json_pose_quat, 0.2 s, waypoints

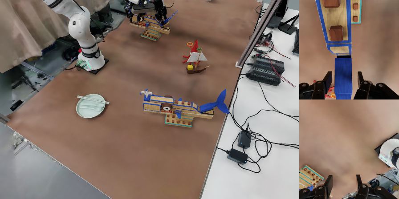R 282 -349 356, -30 11 -95, -61 -79 10, 48. L 322 12 173, 46 1 -89, 3 100 2, 52. Camera 838 -1160 901, -28 50 -82, 88 48 -1
{"right": {"position": [0.282, -0.349, 0.356], "rotation": [0.004, -0.931, 0.326, 0.164], "gripper": 0.048}, "left": {"position": [0.322, 0.012, 0.173], "rotation": [0.236, 0.016, 0.972, 0.008], "gripper": 0.052}}

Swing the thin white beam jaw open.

{"right": {"rotation": [0.003, -0.931, 0.326, 0.164]}, "left": {"position": [0.321, 0.010, 0.176], "rotation": [0.239, 0.016, 0.971, 0.006]}}
